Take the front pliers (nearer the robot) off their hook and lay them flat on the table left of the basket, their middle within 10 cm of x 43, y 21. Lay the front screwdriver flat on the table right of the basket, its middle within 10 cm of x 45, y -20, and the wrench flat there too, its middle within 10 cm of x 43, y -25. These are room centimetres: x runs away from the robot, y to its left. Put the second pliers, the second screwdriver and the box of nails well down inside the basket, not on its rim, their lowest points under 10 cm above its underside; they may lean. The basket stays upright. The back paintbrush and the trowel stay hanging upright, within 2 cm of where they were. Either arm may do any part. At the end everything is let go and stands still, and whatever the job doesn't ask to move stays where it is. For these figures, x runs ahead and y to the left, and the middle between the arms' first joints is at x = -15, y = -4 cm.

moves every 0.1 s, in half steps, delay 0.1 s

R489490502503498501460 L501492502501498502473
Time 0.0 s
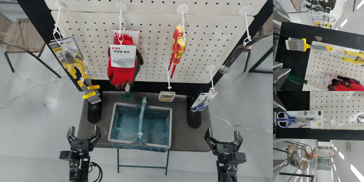C562 R587701309512501599599497488107e566688171 L436705314502494600598481497107e442689177

R481480503506498501460 L502484503501498502473
R453452510513494501460e521498498 L507462507505496504478e469498501
R434430513517492500460e527496501 L511446509508494504494e461498502
R414414515521486498473 L515424512509494510500
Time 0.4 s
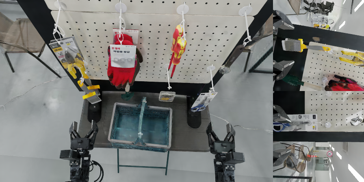C562 R582695310510495599599499490061e567688171 L436701315499492600598482500080e440689177

R404404519523486502485 L516410516509492510500
R402398520524486503500e511496527 L517398518514490510500e472496519
R402396520524486503500e521494534 L518394519516488509500e463494527
R404398519526486499500 L521394520513492513500
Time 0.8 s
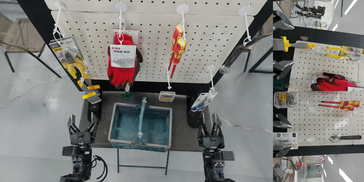C562 R564677313502480598600501498041e568688174 L438684318491485599599488507079e435689179

R402398520526486502500 L519392521513492513500
R402400520524488503500e502490557 L515392519515490512500
R404396519526488502500e511484563 L517396518514488510500e466488550
R410404517523486499500 L516412516512490507500e454484550
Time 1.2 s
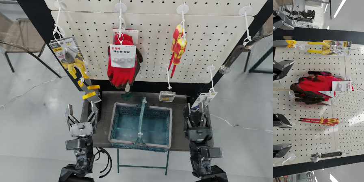C562 R545657317494464593600502507041e568686183 L441664322485477596599496514079e432688185

R419414516520488501500 L514422514511496509500
R443438512516492502500e506482549 L509448510507498507500
R462460508510494501500e524482539 L506464506505498504500
R483482504 L504484502e480492513
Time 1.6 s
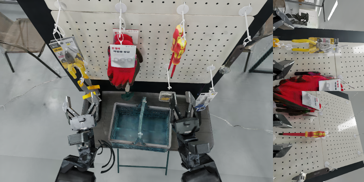C562 R532643319489453587599502514041e568684193 L443652324482470594598499518079e427686192

R493492500 L503492501e480492509
L503496501
hold
hold
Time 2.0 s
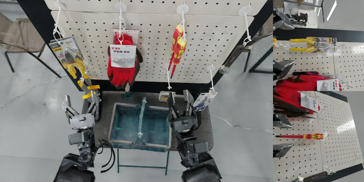C562 R530642319487452587599500515041e570682196 L443650324482469594598500519079e425685194

hold
R498490516 L497494514500498500500
R495484532 L493490526500496500500
R490472553e506470559 L490482546500492500500
R488466564e508460572 L486478558500490500500e499480563
R487456567 L488472564502490499500e499474570
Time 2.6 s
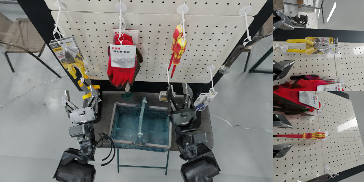C562 R529639327488452587599502515041e569679202 L442649330479470593597500522079e427684200

R487458567 L486468565501490502500
R487464557501500502500 L489472551501492502500
R490470546e502456554 L492478539502494499500
R494482523e513468534 L497490521
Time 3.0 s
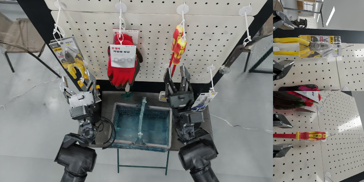C562 R528633339488452587599502515041e567672214 L439644341473470591596500528079e428680211

R494490509 L500496507e491492511
Le486494504
hold
hold
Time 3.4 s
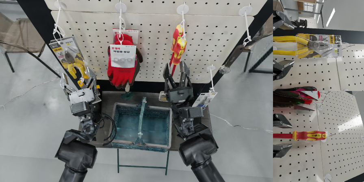C562 R527631341488452587599501514041e569669218 L439643343472470591596499529079e427678214

hold
hold
R499498498500500500460 L498500501500500500460
R499498498500500500460 L498498501500500500460
R500500500500500500471 L500498500500500500464
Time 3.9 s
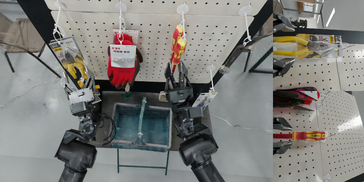C562 R527631341488452587599501515019e569669218 L439643343472470591596499529061e427678214

R500502500500500500491e521486510 L500498500500500500483
R500500500500500500492e528482513 L500498500500500500484e482492505
R500498500501500497492 L500496500500500500484e479492505
R499492496500500500492 L499492498
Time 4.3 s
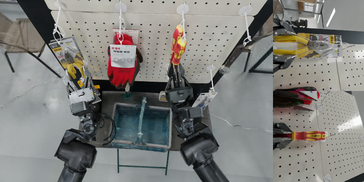C562 R527631341488452587599501515009e572667219 L439643343472470591596499529052e426677214

R501488494 L501486497
R503488483e534490501 L501480494
R504492473e543492495 L498476494
R498492468 L498478482
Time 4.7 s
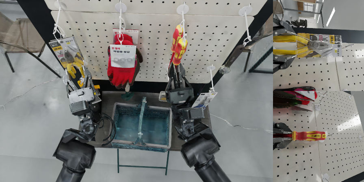C562 R527629339488452587599502514009e574667218 L439641343472470591596500529052e425677214

R497492466 L497480471
R499500452 L496486452502506499490
R498500439 L496490440500510500490
R498504446 L496496447500508500490
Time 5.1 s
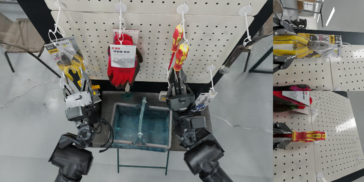C562 R526626331488451586599501514009e580668215 L439638336474470592596499527052e421678210

R498506461 L498498461
R499508481 L500500478
R500510493 L499498491
R499510498
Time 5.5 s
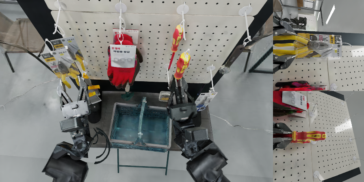C562 R526625324488451586599501515009e584669211 L439637329477470592597499524052e417679204

R499510498
R499508498
R500508500
hold
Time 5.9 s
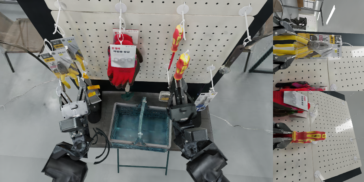C562 R526626324488451587599501514009e584669211 L438637329476470592597499524052e417679204

hold
hold
hold
hold
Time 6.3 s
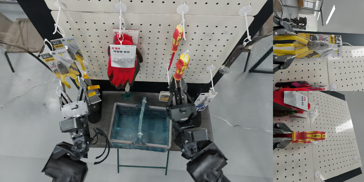C562 R526626324488452587599501515009e585669210 L438637329477470592597499524052e416679204

R507510493494500499492 L501508490496502501490
R513518487490502499492 L501516480490504499490
R528540469476504497492 L498538453476506497490
R539558454465504495492 L496552430465506495490
R554578440456504491492 L496574408455508494490
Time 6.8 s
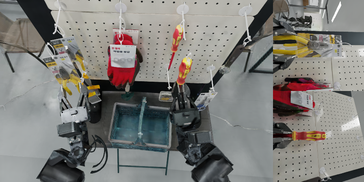C562 R529630322489460591599502513009e589669208 L439641325479478595598499521052e414679200

R559596434448504491492 L497592399447512492490
R554612444446502491492 L493612411446514495490
R547624459446502491492 L489622426447514497490
R539632476448502491492e519498471 L486638444447514500490e490498456
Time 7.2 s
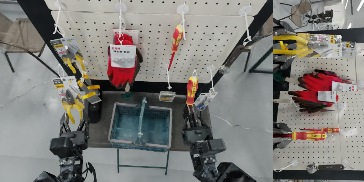C562 R539650311490496599599501510009e605666195 L440658307488514598599500512052e408679186

R533634488451500495492e502506484 L484638455451514502490e492496474
R530638494449500496492 L484642462450514500490
R529638497451502495492 L484644462450514500490
R528632498452502494492 L484640465451514502490
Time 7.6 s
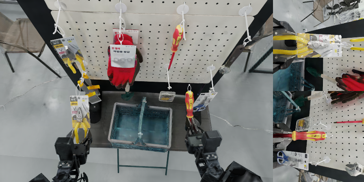C562 R547681307491538592600500510009e607665193 L439690296500553585600502498052e405678181

R527634497451500495492 L485640467451516502490
R526632499451500495492 L489640476452516501490
R524632500453500495492 L489640483452514504490
R516632506459500496492e450510548 L492640496454512507490
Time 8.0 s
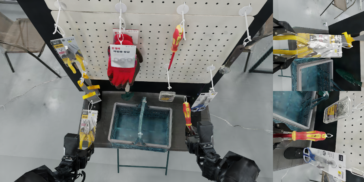C562 R553710306494568573600499510009e603665199 L437719290508579561599501486052e403676187

R512636511462500497492e439510553 L496638508458512506490
R501636516467500498492 L501628526461512507490
R497634521473500496492 L501618540462510508490
R493622522479500497492 L510582575475504505490
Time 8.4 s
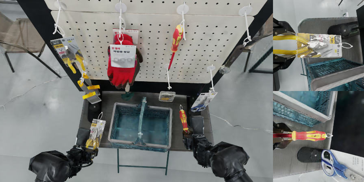C562 R556738308495584554599499510009e591666209 L435748290508594534597500477052e407673204

R491610523482500498492 L519554600483502504490
R495576518486500497492 L523528591491500501490
R495546511492500498492 L522516569493500500490
R497528509494500499492 L515516543
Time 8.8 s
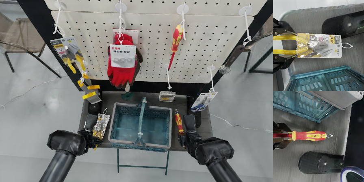C562 R555757312496590544599499510009e576664221 L437760305506597522597500476052e422666227

R495526503 L512516525496500501490
R492512503 L509510510
R496504501 L507502500
L505500497
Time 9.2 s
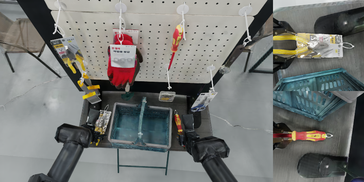C562 R555761313497591542599499510009e569661224 L438763310505598520597500476052e431661235

R496500501 L504502495
R493500500 L502504496
R493500500 L499504496
R494500499
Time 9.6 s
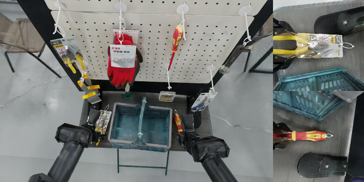C562 R555761313497591542599499510009e569661225 L438763310505598520597500476052e431661235

hold
hold
hold
hold
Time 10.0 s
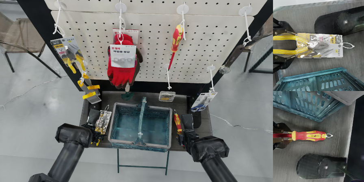C562 R555761313497591542599499511009e569661225 L439763310506598520597499476052e432661236

hold
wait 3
R503498501500502500528 L500500500500500500517
R502498499500502500528 L500500500500500500517
R500500500498500501523 L500498500500500500514
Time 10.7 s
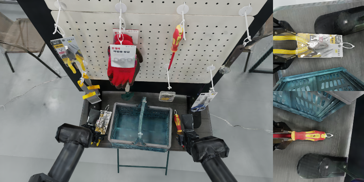C562 R555761313497591542600499510021e569661224 L439763310506598520597499476058e432661235

R501500497498500501507
R499486498503500501500 L498484494
R500476493 L495470489503498501500
R508456476507502500500 L491432487512496499500
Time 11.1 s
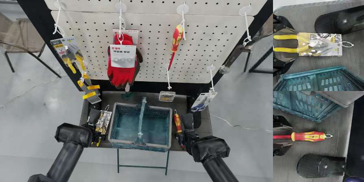C562 R554759313497590543600499510035e571662224 L439761310506598520597499476067e430661235

R508434468513504501500 L488404479515494497500
R510412472526504502500 L487380487522492497500
R514398478536504503500 L491372497526488499500
R514390486543504503500 L499368503529486497500
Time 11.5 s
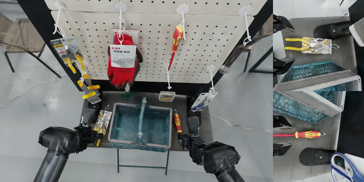C562 R556743309498583555600498506035e589668209 L439739308505595532598501481067e416668222

R515388487544506501500 L505368504531484496500e490526456
R514388488544506501500 L509368503531484496500e498520468
R515388490544506501500 L501368504531484499500
R517388489544506501500 L506364508529484497500
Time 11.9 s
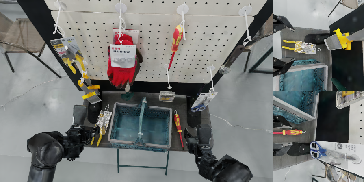C562 R559719308501561579600497501035e601669194 L439712309501585552600503493067e415673214

R515388490544506501500 L513364508531486496500
R514390493543506500500 L513360513531486496500e497496507
R513390498543504500500 L512358514531486496500e476482514
R512388504543504500500 L498362516531488503500
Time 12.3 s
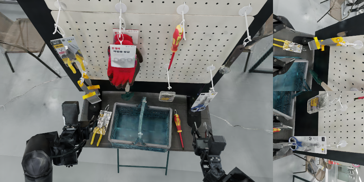C562 R562694308504531595600498496035e607669184 L441684311496573568600501505067e420675215

R513388508543506500500 L503358519531490503500
R512388514540506499500e489512495 L507356524530492502500e474458539
R511388519539504498500 L511354527530494502500e461446543
R510384525540504499500 L499354527531494506500
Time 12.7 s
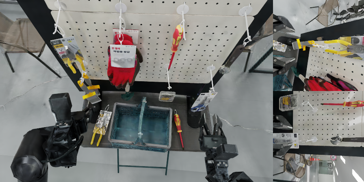C562 R564670310508501600600499492035e607669182 L442657315490558581599499513067e417669221

R510384529539506498500 L503354529529494504500
R508384530538504499500 L505354533529494504500e481432551
R507384532538504499500 L509354535529496504500e479424551
R507402529532504498500e469508540 L500364532526496507500
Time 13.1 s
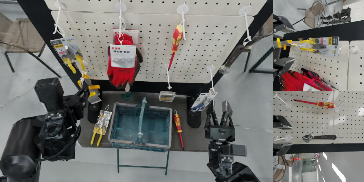C562 R566647314511473596599500489035e603670187 L443630321485541590599498517067e414658231

R505418525528504498500e470508537 L502372528524496503500
R507446517519502499500 L505408518518498502500
R503464512512502499500 L508440512511500502500e494466516
R504482507 L503476505e489480505
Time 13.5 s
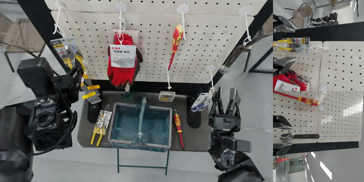C562 R567633318512457590599500487035e599671194 L443609326482527595598498519067e413647238

R502492503 L498490501
hold
hold
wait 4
R499494513500498500520 L496504515500498500526
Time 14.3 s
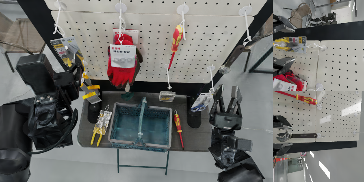C562 R567632319513456589599500486035e598671195 L444607326482526595598499519067e413645238

R502488525500498500520 L492508532500496500526
R506476542500500500514 L489514551500492500519
R507470553 L490516564500492500506
R506464559 L491518569498492501500
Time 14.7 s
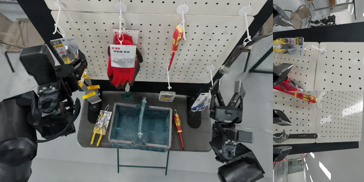C562 R568629325512456589599500487054e597670199 L441608334478525594597499523093e414644239

R507464560503498501500 L489516570498490501500
R506470549 L493512558500492500500
R506478537 L499510544500496500500
R502488518 L500506522
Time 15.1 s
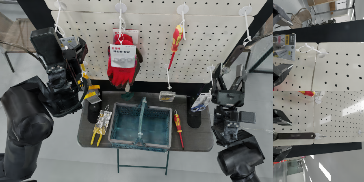C562 R569623335511455589599501488055e593667208 L438612347472526592596500529093e416641242

R500494507 L502502506
L503498501
L503498501
L503500501
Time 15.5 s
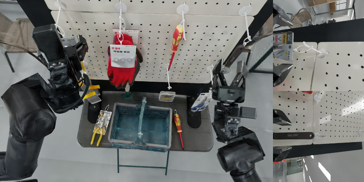C562 R569622337511455589599501488055e592666210 L438612349471526592596500530093e417640243

hold
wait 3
R500500500500500500460 L502500499500500500460
R500500500500500500460 L502500499500500500460
R500500500500500500464 L500498500500500500465
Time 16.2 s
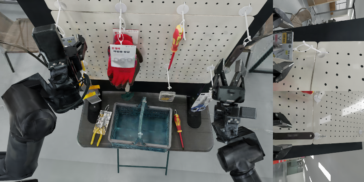C562 R569622337511455589599501488035e592666210 L438612349472526592596500529076e417640243

R499498498500500500483 L500498500500498500483
R499498498500500500490 L500498500500498500483
R502498499500500500490 L500498500500500500483
R502494499500500500490 L499492498
